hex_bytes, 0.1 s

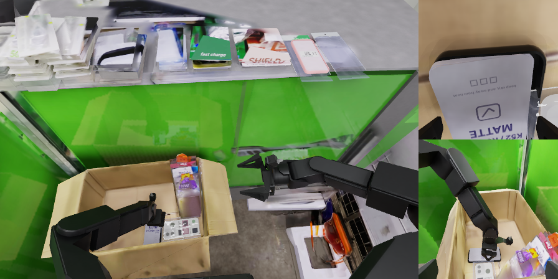R 124 662 306, -98 21 -1, -1 4 100, 89. L -228 1107 280, 1 99 -10, 100 -1 -2, 79. Camera 1140, 3 83 56, 100 -3 0

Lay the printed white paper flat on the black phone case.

8068007FE7FC80D7EC185800800800800800800340
